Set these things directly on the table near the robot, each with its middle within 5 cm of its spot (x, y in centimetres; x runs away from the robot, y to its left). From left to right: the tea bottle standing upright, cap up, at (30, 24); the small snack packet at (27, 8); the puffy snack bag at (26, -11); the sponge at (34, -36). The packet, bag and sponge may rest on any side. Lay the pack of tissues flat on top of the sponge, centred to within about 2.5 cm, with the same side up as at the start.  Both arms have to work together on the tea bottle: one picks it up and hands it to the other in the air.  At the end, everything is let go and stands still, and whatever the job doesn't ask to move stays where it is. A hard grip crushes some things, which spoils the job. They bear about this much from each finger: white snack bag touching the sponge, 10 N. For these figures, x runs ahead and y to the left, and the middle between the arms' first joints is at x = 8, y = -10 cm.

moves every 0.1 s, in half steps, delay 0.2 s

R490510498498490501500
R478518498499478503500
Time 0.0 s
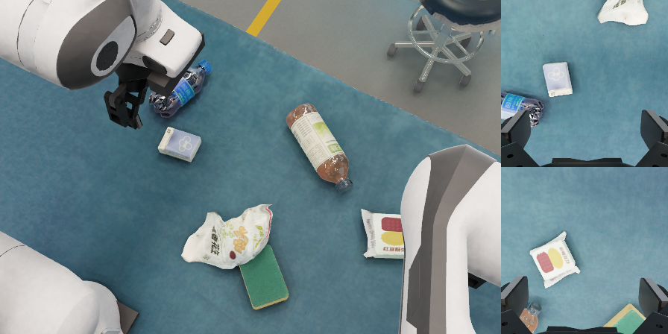C567 R575674300500600499454499411085e522588195 L465677355500600498452498412085e410590252

R467528497497470504500
R465530498497466504500
R465530498497464504500
R468530499497466504500
R467532497498466505500
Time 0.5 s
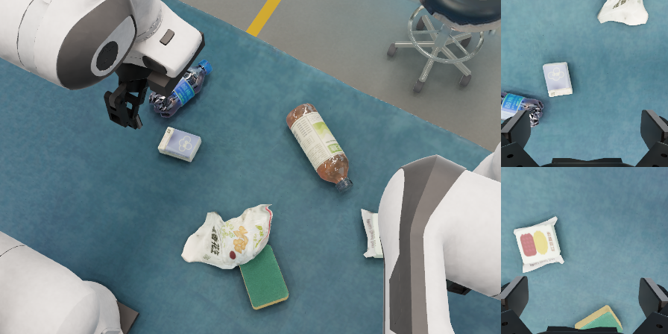C567 R568680299498600496478495403085e525588194 L465677355500600498452498412085e410590252

R467532497497464504500
R465532498497464504500
R466532500497466504500
R468532499497466504500
R468532499497466504500
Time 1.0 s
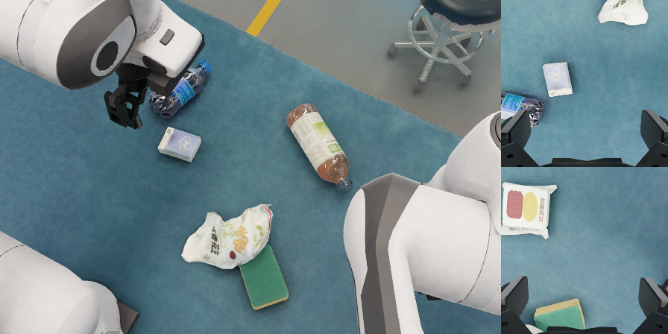C567 R559688299496600492512493401085e529588194 L465677355500600498452498412085e410590252

R465530498497464504500
R466532500498464505500
R468532499498466505500
R468532499497466504500
R463532499497466504500
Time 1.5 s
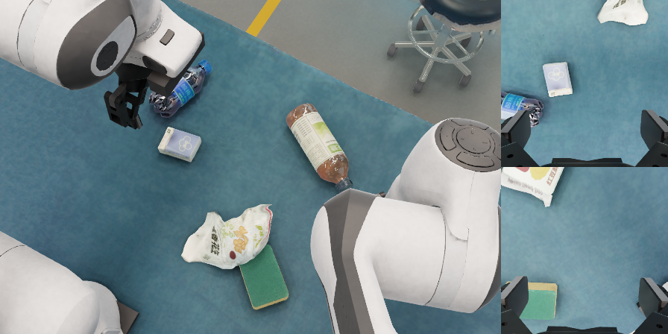C567 R550696298496599489544492411085e534587196 L465677355500600498452498412085e410590252

R463532499497464504500
R465532498497464504500
R465530498496466505500
R465532498496466505500
R466532500497466504500
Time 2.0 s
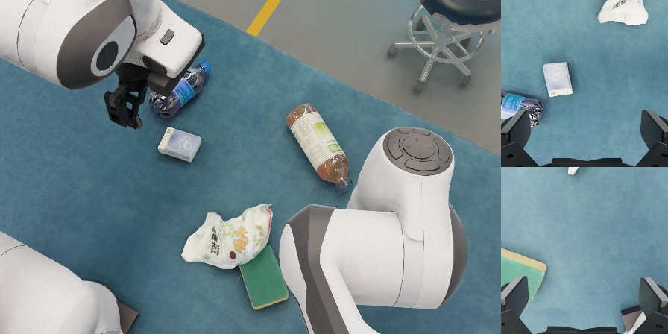C567 R541704297497599485572491431085e538585201 L465677355500600498452498412085e410590252

R466532500497464504500
R465532498497464504500
R463532499497466504500
R463532499498466505500
R463532499497466504500
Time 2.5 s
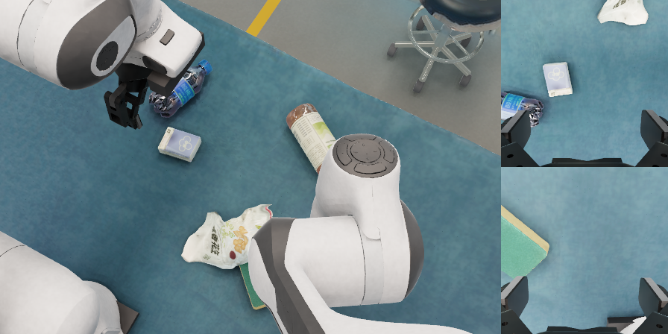C567 R531712296500598481591492459085e540583210 L465677355500600498452498412085e410590252

R465532498497466504500
R465532498496464505500
R466530500496464505500
R464530501497466504500
R464530501497468504500
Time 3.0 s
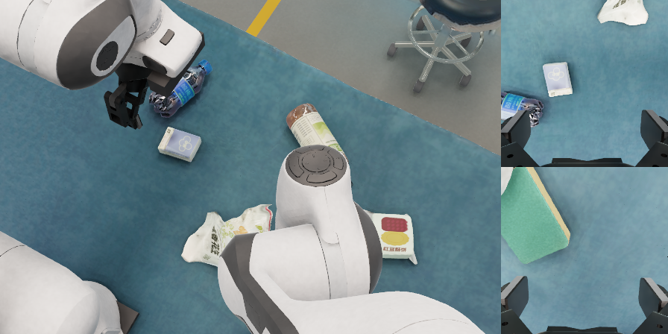C567 R522720295503598479600495492085e539581220 L465677355500600498452498412085e410590252

R477520499499480503500
R483516502499484503500
R484514499499482503500
R480518497496482502500
R482516500498486501500
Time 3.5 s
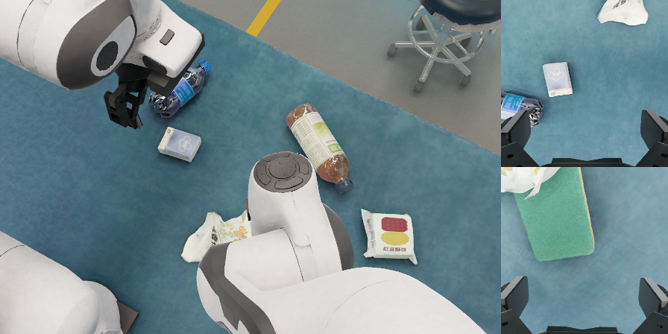C567 R516726295506597478599498516085e537581228 L465677355500600498452498412085e410590252

R488510502499488503500
R489510501499488503500
R488510499498490501500
R487512500498490501500
R488510499498490501500
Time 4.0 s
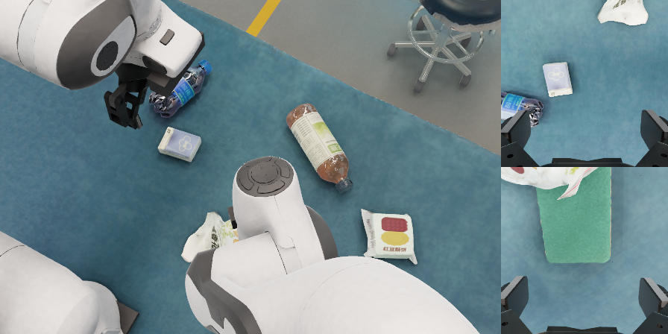C567 R512729295507597478596500528085e535581233 L465677355500600498452498412085e410590252

R496506500
hold
hold
hold
hold
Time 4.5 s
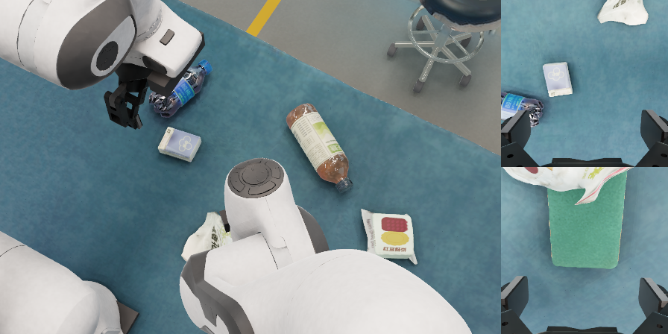C567 R510730295508597477594500533085e533582236 L465677355500600498452498412085e410590252

R499512503500502500492
R499524503500502500492
R499552503500502500494
R499568503
R499548503
R497532504
R497524504
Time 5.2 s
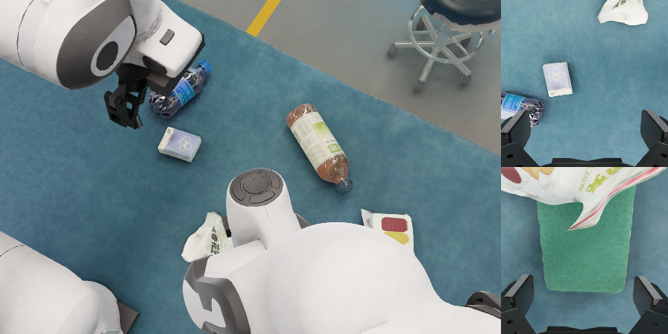C567 R510741295508597477595500532077e529584247 L465677355500600498452498412085e410590252

R500532500500502500460
R500530500500502500460
R499510503502500499460
R498500501502500499460
R500500500500500500460
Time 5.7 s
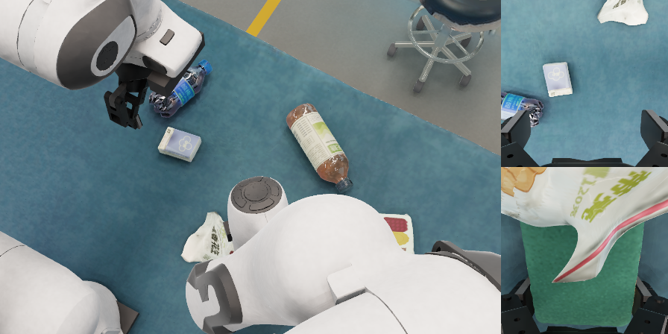C567 R510748295507597477595500531061e526587256 L465677355500600498452498412085e410590252

R500500500500500500460
R500500500500500500460
R500500500500500500460
hold
R507492496489500497490
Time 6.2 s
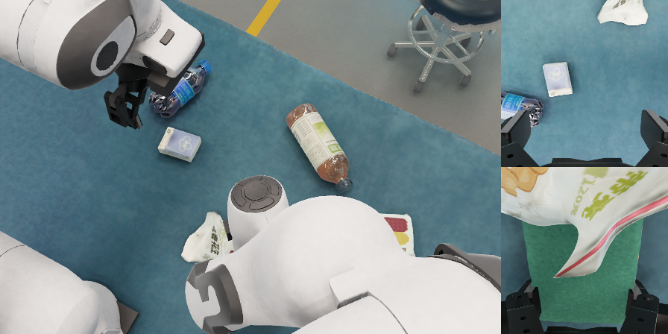C567 R510747295507597477595500531055e526587255 L465677355500600498452498412085e410590252

R514484493481500494490
R525478492476500492490
R532480488478500493490
R536484483478498493490
R535484484480498492490
R535488484483500493490
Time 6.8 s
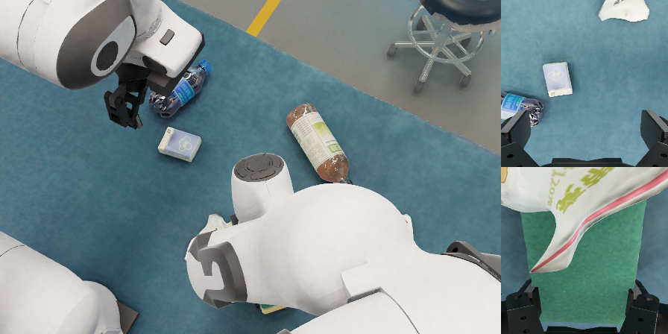C567 R515743293512591461595501531055e527587256 L465677355500600498452498412085e410590252

R536490483487500493490
R535484484494500497490
R529474487
R520454490
R513444491
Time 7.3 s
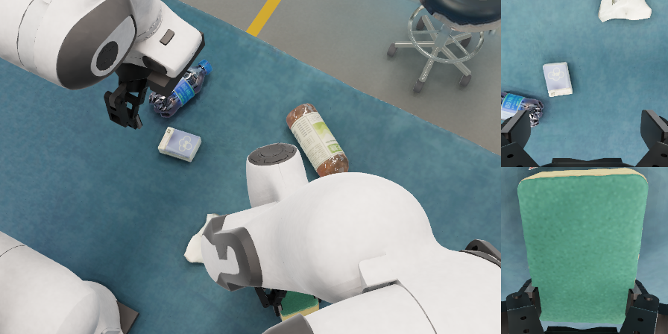C567 R524740289516586451595500530055e529587255 L465677355500600498452498412085e410590252

R506464495
R505490497
R504506498
hold
hold
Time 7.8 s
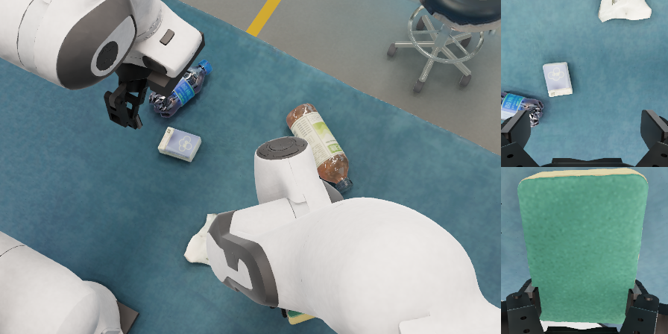C567 R526732287515586451595500530055e533583246 L465677355500600498452498412085e410590252

hold
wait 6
R514502497503506501490
R526502493506514499490
R547504491511524499490
R555506489513528500490
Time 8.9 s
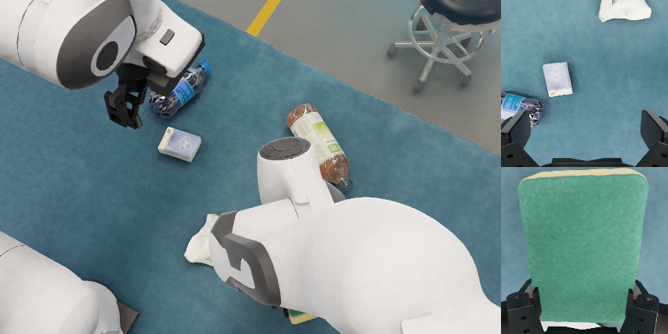C567 R528732287514586451596499527055e533583246 L465677355500600498452498412085e410590252

R562506488513530500490
R562506488513532500490
R560506489513532500490
R560506489513530500490
R561508486513530500490
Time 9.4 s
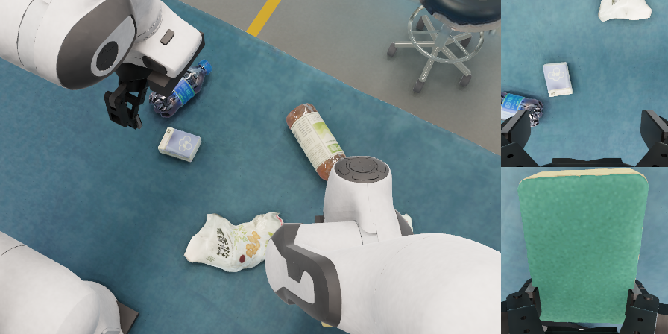C567 R542733284502591459600497499055e540582238 L465677355500600498452498412085e410590252

R560506489513532500490
R560510489512532498490
R560512489512530498490
R533510494508516498490
R527518495506514499490
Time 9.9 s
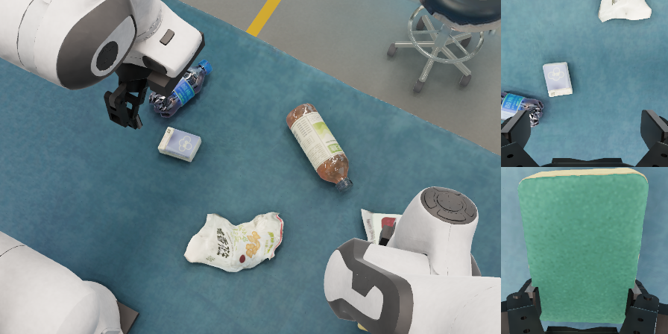C567 R558735281492595471595498469055e544581232 L465677355500600498452498412085e410590252

R524524499506516499490
R532530497509518500490
R519516497504510500490
R504514503
R499518503
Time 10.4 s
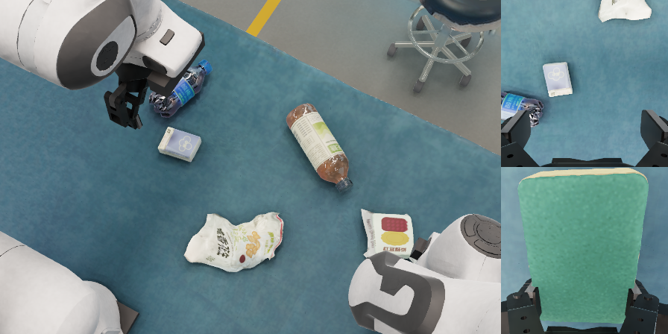C567 R566740280489597479589500454055e546582236 L465677355500600498452498412085e410590252

R503524501
R504520503
R502512504
R500512504500500500530
R501516502500500500530
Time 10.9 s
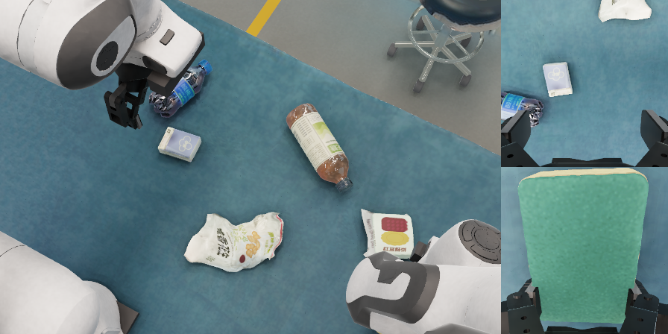C567 R566744279489597478589500454055e547583242 L465677355500600498452498412085e410590252

R501518502502498499530
R501510502502500499523
R499504503500500500515
R499500503500500500506
hold
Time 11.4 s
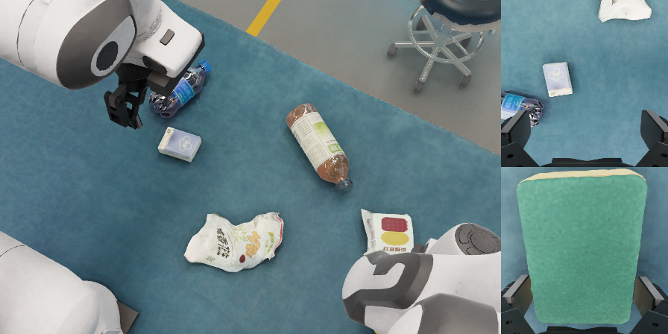C567 R567747279489597479589500455082e547584247 L465677355500600498452498412085e410590252

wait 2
R499486503
R501472502
R501446502 L504510495499506498500
R503432501 L507522492497510499500
R503442501 L509524491499508498500
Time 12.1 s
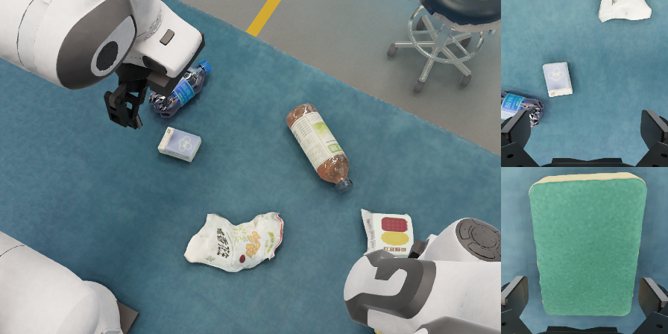C567 R566743280489597479589500455085e547583241 L465677355500600498451498413085e410590252

R503446510 L512532489498514496500
R506446520 L519542484495522496500
R508432528 L520554478493522495500
R505456513 L513532491496512497500
R504464516 L511528492498512496500
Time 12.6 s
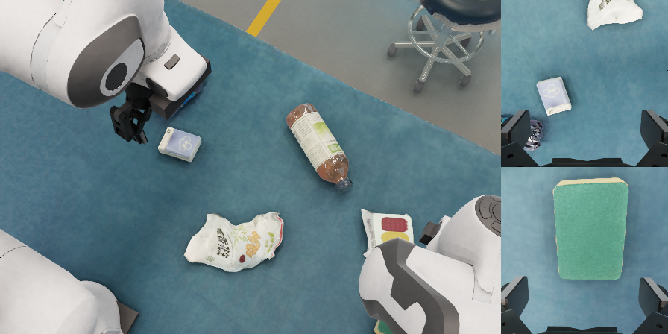C567 R567727284489597479589500455085e544581221 L468686351501600495439497421085e409589254

R508460528 L515536485497520495500
R508436541 L519556476495524494500
R503458523 L512534489496514497500
R503466519 L513528491496512497500
R506460529 L518536486495520496500
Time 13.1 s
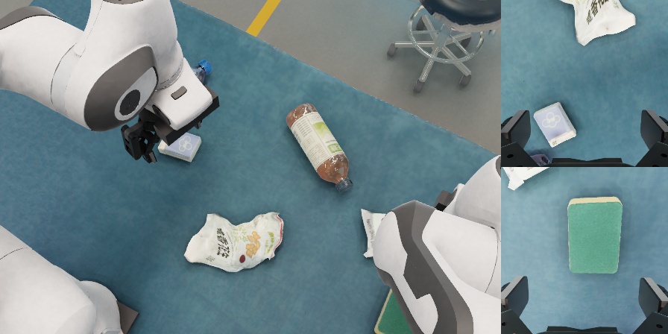C567 R568714291490597479589500455085e543582214 L471696347503600491427496432085e409587260

R509438543 L520556478493524495500
R504460525 L512534489498512496500
R503468519 L514532488498514496500
R505458527 L518546479495524496500
R507448535 L520556478493522495500
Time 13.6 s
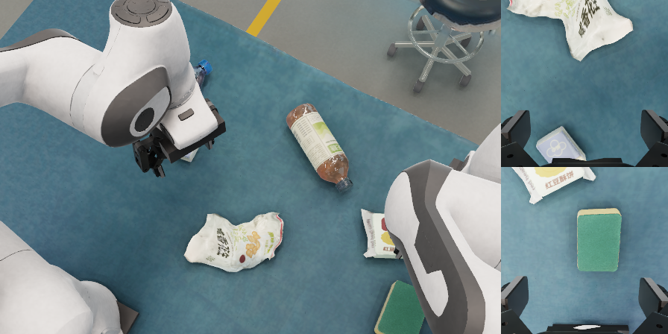C567 R570704298489597479589500455085e542582213 L475705343504599488417496444085e411585267

R503464523 L521554484495522494500
R502486512 L520550483495526494500
R503490510 L518550479495520496500
R504490507 L517544485496516497500
L514532488495518496500
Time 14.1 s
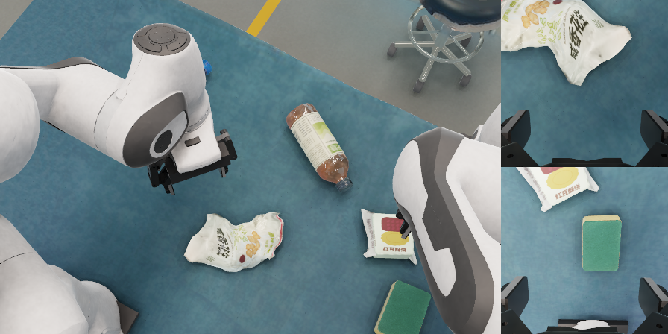C567 R570695304489597479589500455085e543582214 L479719337504598482406497465085e417583278

L514532488495516496500
L512528494498510496500
L510522493499508498500
L506512495499506498500
L505512497497504499500
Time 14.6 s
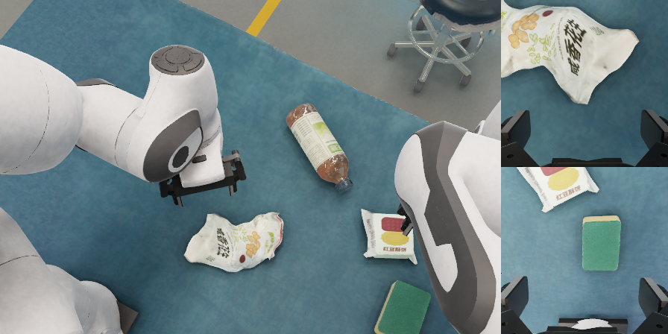C567 R571694305489597479589500455085e543582215 L482727334504598478403499478085e425582287

L505512497497504499500
L507514496499506498500
L507514496499506498500
L504512495499506498500
L504508498
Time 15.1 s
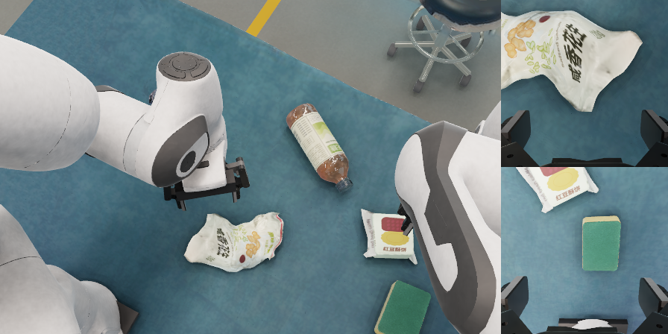C567 R571694305489597479589500455085e543582215 L483730333503597477401499483085e429582289

L503504501
hold
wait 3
L503510501
L506518503
L507540505500496500500
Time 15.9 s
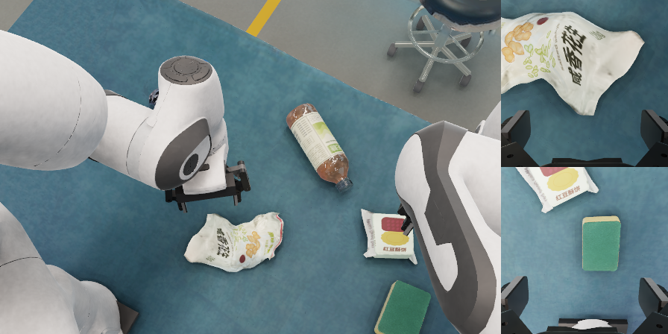C567 R571694305489597479589500455085e543582215 L484732332503597477401500485085e433583292

L510556506
L506566503
L505564502
L504542500
L503526501
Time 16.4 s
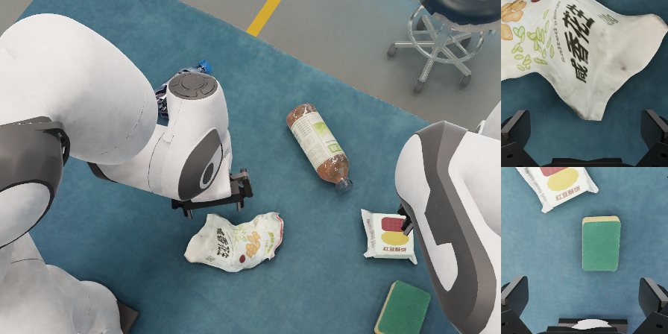C567 R571694305489597479589500455085e543582215 L485744333503597477401499483085e444586300

L508508494
L510502486
L522500468500504500500
L530498457503508501500
L535498455504518500500
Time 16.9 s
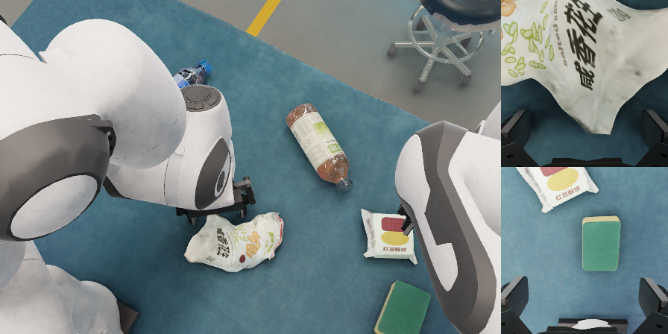C567 R571694305489597479589500455085e543582215 L487749331504597476401500484085e452588303

L532500458507528501500
L528500463507532501500
L527500461507530501500
L524500456506530499500
L522500455506532499500
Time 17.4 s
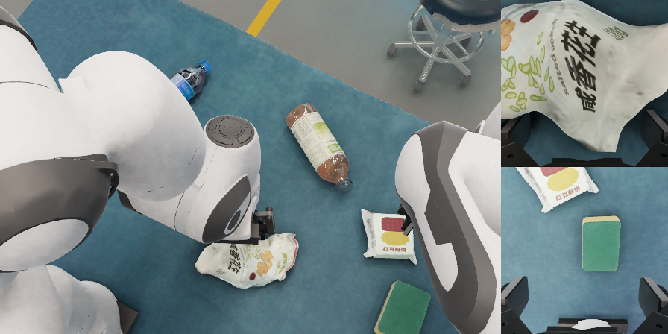C567 R571694305489597479589500455085e543582215 L495749320499598481400500507085e454588298

L519500454506532499500
L517500455506530499500
L512500462506522499500
L506500472504516500500
L502494495502508499500
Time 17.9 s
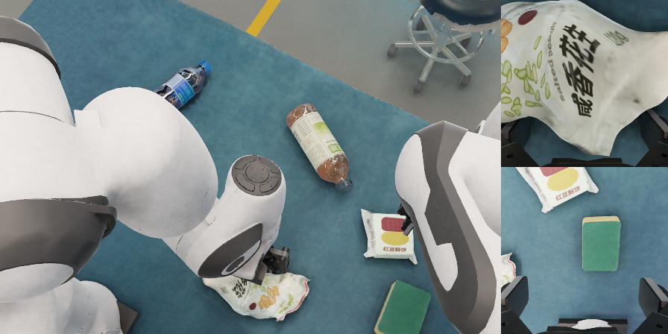C567 R571694305489597479589500455085e543582215 L501749309495599487406500535085e456588294

L501488511
L499476521
L499466523
L500446518
L498434513
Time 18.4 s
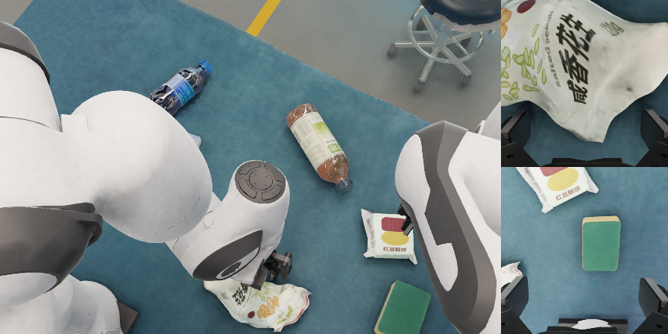C567 R571694305489597479589500455085e543582215 L502747309495599489408500540085e453587292

L497444506
L496464505
L496490502
hold
hold
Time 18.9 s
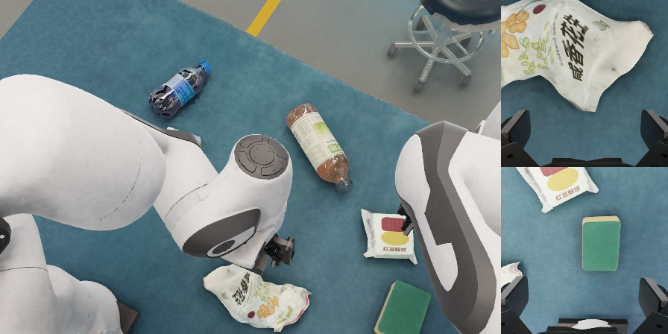C567 R571694305489597479589500455085e543582215 L502734312495599489408500540085e438583289

hold
hold
hold
hold
L492490506500496500500
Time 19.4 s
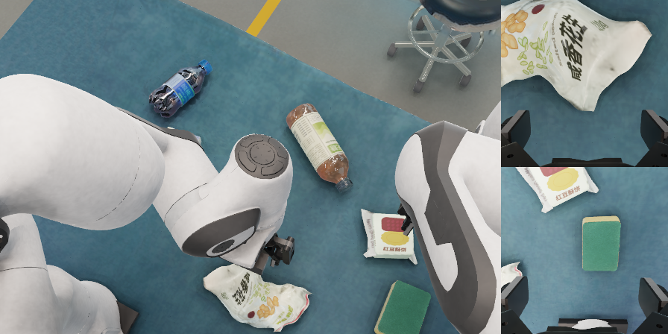C567 R571694305489597479589500455085e543582215 L502734312495599489408500540085e437583288

L487482514500492500500
L473466530500484500500
L464460539500478500500
L466466534500482500500
R499508503500508500500 L467468531500482500500
R497516508500516500500 L468466535501480502500
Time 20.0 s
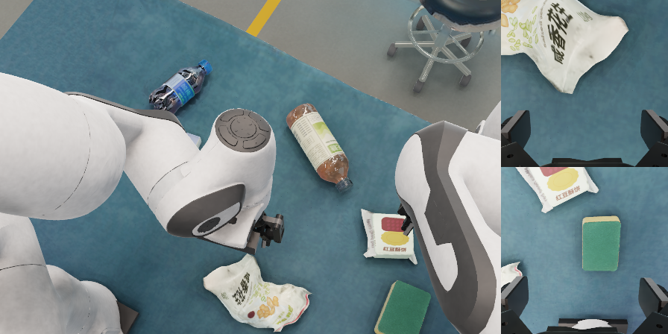C567 R571694305489597479589500455085e543582215 L496727318497599488404500527085e427582285

R498522510500516500500 L461458543500478500500
R498524513500520500500 L460458541500478500500
R498526513500524500500 L461460538500478500500
R498528513500524500500 L462462540500478500500
R498528513500524500500 L462460540500478500500
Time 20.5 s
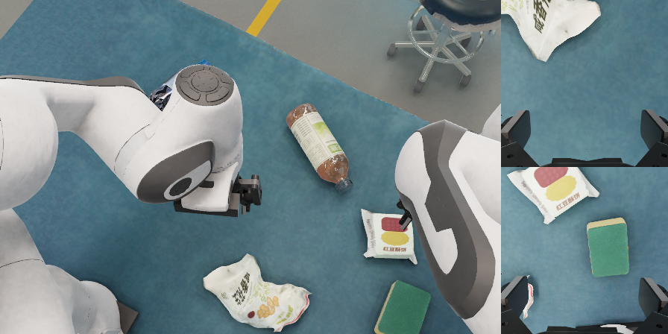C567 R571699307486597481581500441085e543581219 L487718328499599488400500507085e414583278

R498526514501524502500 L462460540500478500500
R498526514500524500500 L464460539500478500500
R498528514500524500500 L465458541498478501500
R496528513500524500500 L462460540498478501500
R496528513500524500500 L465460541500478500500
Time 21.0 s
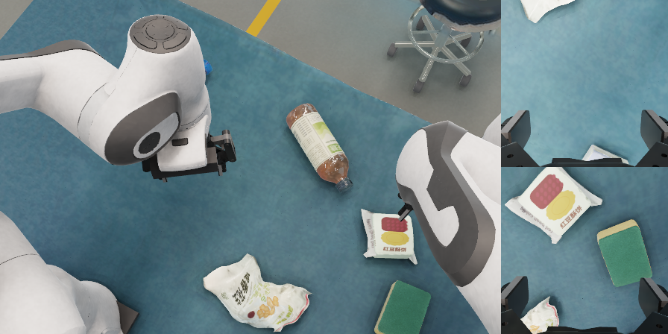C567 R570706310482597484565500424085e544581226 L477707339502599488401500485085e407586269

R498528513502524499500 L464460539499478498500
R497528515502524499500 L464460539500478500500
R496528513500524500500 L465460541500478500500
R497530515500526500500 L464460539500478500500
R496532518500528500500 L464460539497478499500
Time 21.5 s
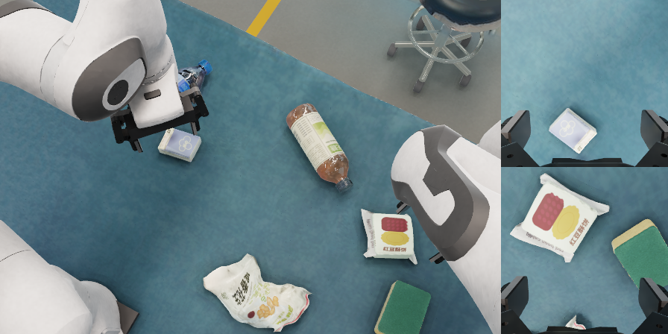C567 R570713314479597489546500411085e544581233 L467696350504599489407500464085e405587264

R496526513500522500500 L471468531500484500500
R495528516500524500500 L482476523500490500500
R497532520500532500500 L488486515500490500500
R496526513500520500500 L492490511499494498500
R495522512500516500500 L497496506
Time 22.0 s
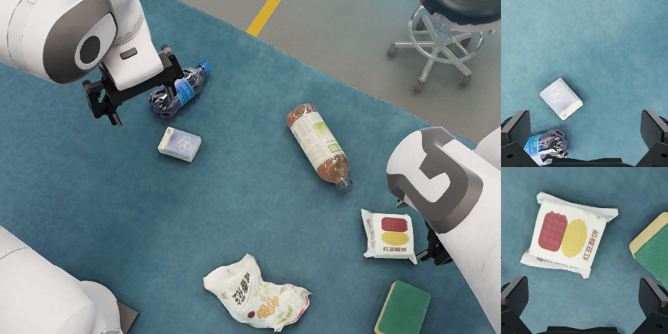C567 R570721318477597494523500403085e545582241 L460688358505599490414500449085e406587262

R496514513502520499500 L504502498
R498520513502518499500 L504502500
R496522509500514500500 L504502500
R494510505500508500500
R497506506500506500500
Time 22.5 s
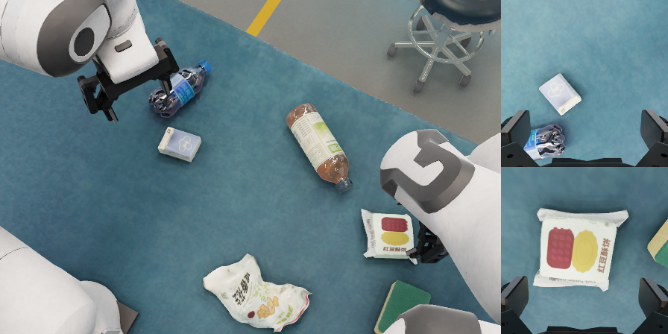C567 R570727321476597499505500400085e545584247 L458687359506599490415500448085e406587262

R497506506500510500500
R497512508500512500500
R497514508500512500500
R497510506500508500500
R496504505
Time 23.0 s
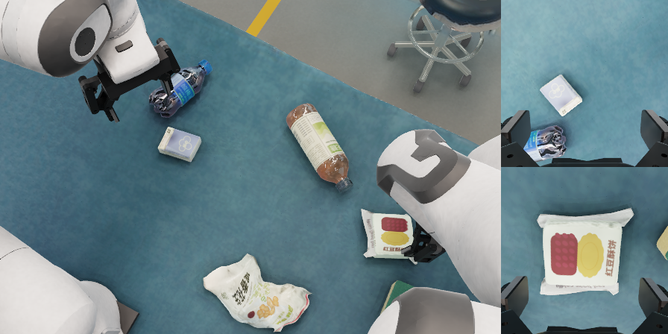C567 R570730322476597501496500400085e545585250 L459687359506599490415500448085e406587262

R496500502
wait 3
R494510501500498500500
R491524500500496500500
R491550500500494500500
R494568501500494500500
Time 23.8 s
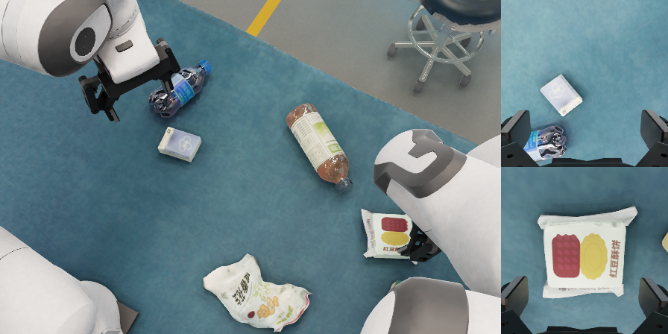C567 R569732323476597501495500400085e545586253 L459687359506599490415500448085e406587262

R497548504
R500532504
R500522504
R500530500
R500530500
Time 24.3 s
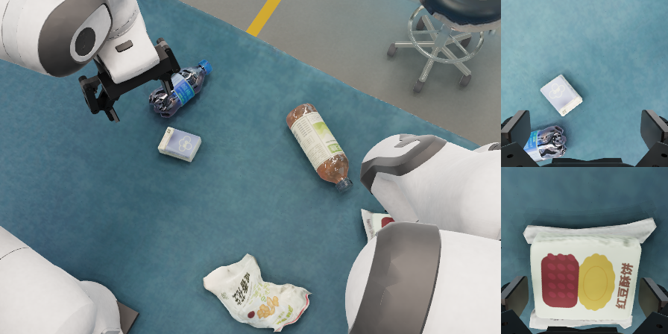C567 R567744323476597500498500400085e546590264 L459687359506599490415500448085e406587262

R500510504502498499460
R501498502503498501460
R500498500501500502460
R497500499500500500460
R497500499500500500460
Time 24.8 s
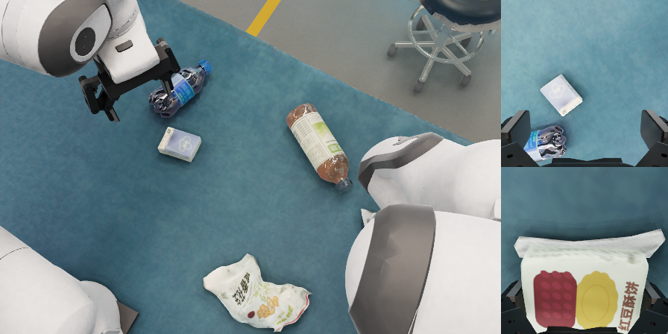C567 R568748323476597501498500400074e546593268 L459687359506599490415500448085e406587262

R497500499500500500460
R499488498
R499478498
R500452500
R500436500
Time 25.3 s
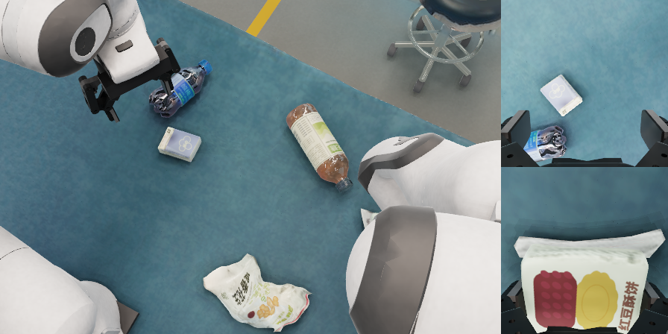C567 R567747323476597501498500400074e546592266 L459687359506599490415500448085e406587262

R499444498
R501464497
R503490496
R502496499
hold
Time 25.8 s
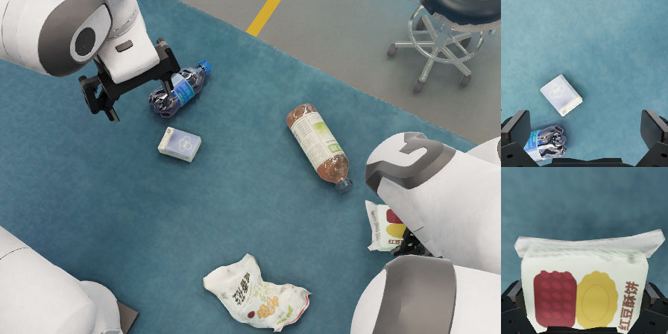C567 R567736323476597501498500400074e545587256 L459687359506599490415500448085e406587262

hold
hold
hold
hold
hold
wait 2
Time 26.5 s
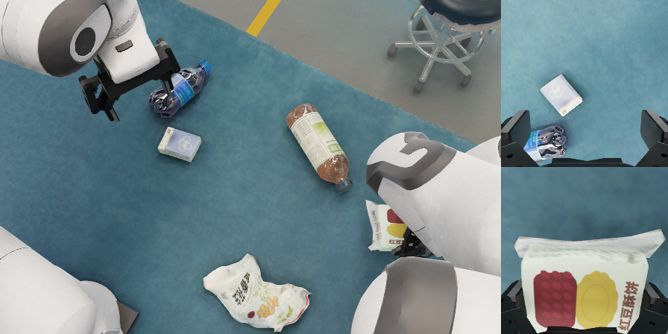C567 R567735323476597501498500400074e545587255 L459687359506599490415500448085e406587262

R484498499
R470498500500496500490
R445496499
R434498498500494500490
R437498497
R441498499500496500490
R441496499502496499490
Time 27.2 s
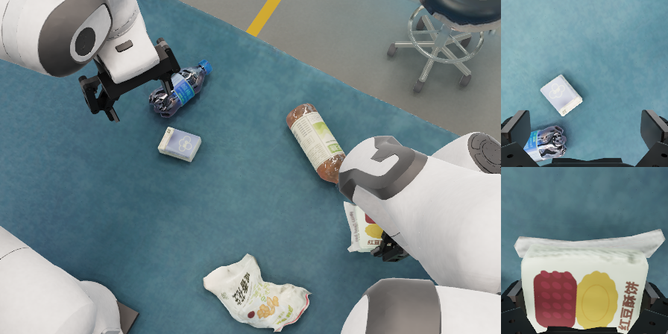C567 R556735322476597499503500400074e543585253 L459687359506599490415500448085e406587262

R429496499502494499490
R454498499
R459500499500498500490
R450498499500496500490
R422496498500494500490
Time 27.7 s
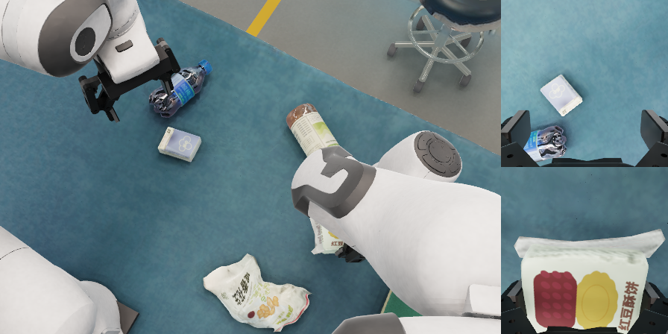C567 R541734321476597498507500400074e539584250 L459687359506599490415500448085e406587262

R448498500
R462500500502498499490
R452500498501496502490
R422498498501494502490
R448498500
